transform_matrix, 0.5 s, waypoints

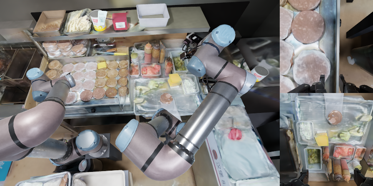R 376 -336 420, 48 1 -88, -2 100 -1, 88. L 337 545 106, 0 0 -100, -100 2 0, 30. Camera -175 -19 1025, 49 -2 -87, -6 -100 -2
right matrix: -0.876 -0.024 0.482 0.376 -0.024 1.000 0.006 -0.336 -0.482 -0.006 -0.876 0.420; gripper: 0.088
left matrix: -0.016 -1.000 0.004 0.337 -1.000 0.016 -0.004 0.545 0.004 -0.004 -1.000 0.106; gripper: 0.030

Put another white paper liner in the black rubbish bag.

left matrix: -0.070 -0.998 0.004 0.345 -0.998 0.070 -0.005 0.548 0.004 -0.005 -1.000 0.023
